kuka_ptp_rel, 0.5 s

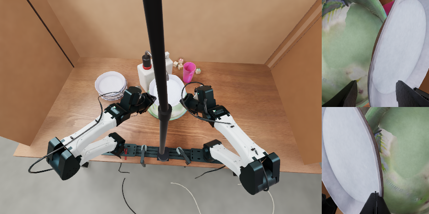R joints 26 51 36 -23 -16 58, 245 -82 197, 56 57 -60, -15 -65 -75, 3. L joints -35 48 33 -19 5 -71, 238 76 194, 64 -54 -55, 25 -54 81, 41. Camera -187 6 878, 49 3 -87, 7 -100 1

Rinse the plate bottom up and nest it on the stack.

R: GRIP(0.0)
L: PTP_REL {A1 -0.03, A2 -0.17, A3 -0.15, A4 -0.03, A5 -0.08, A6 0.00}
L: GRIP(39.6)
